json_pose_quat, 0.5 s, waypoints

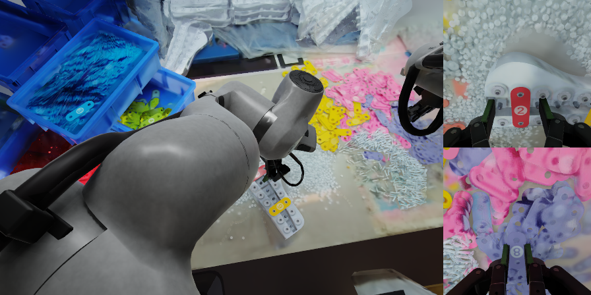R 528 -656 35, 2 0 -100, 25 -97 0, 24. L 434 -154 40, -10 17 -98, -89 -46 1, 62. Camera 154 -2 790, 44 -7 -90, -16 -99 0
{"right": {"position": [0.528, -0.656, 0.035], "rotation": [0.001, 0.992, 0.126, 0.009], "gripper": 0.024}, "left": {"position": [0.434, -0.154, 0.040], "rotation": [0.046, -0.849, 0.520, 0.087], "gripper": 0.062}}

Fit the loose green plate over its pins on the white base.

{"right": {"position": [0.484, -0.584, 0.090], "rotation": [0.001, 1.000, 0.013, 0.001], "gripper": 0.000}, "left": {"position": [0.448, -0.143, 0.089], "rotation": [0.039, -0.829, 0.553, 0.077], "gripper": 0.078}}
